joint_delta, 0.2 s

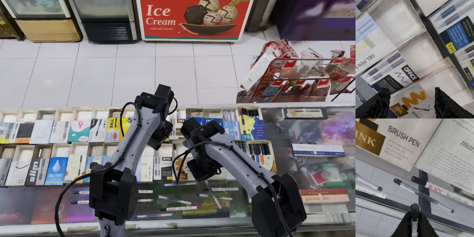R joints 30 111 88 -78 -3 4, 268 -62 98, -19 -5 -98, 42 -91 -3, 8. L joints -20 122 112 -79 1 -73, 388 94 124, -1 -1 -100, 80 -60 -1, 44. Camera 40 48 934, 48 -3 -88, -4 -100 1

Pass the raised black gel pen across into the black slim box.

R477530520494459612492 L484528547445476348501
